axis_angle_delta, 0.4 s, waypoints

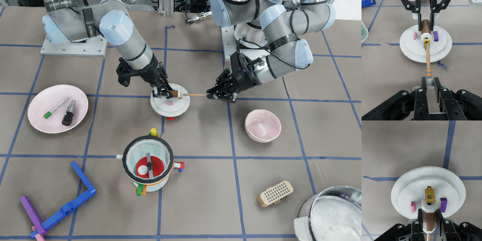R 351 16 83, 0 45 -89, -100 -1 0, 23. L 348 162 77, 0 -74 -67, -100 0 1, 16. Camera 876 14 801, -50 5 -86, 1 100 5

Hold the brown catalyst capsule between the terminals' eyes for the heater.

right position: -0.1 -0.1 -0.6; rotation: -0.09 0.89 -0.44 0.1; gripper: 0.0
left position: 0.0 0.0 0.0; gripper: 0.0
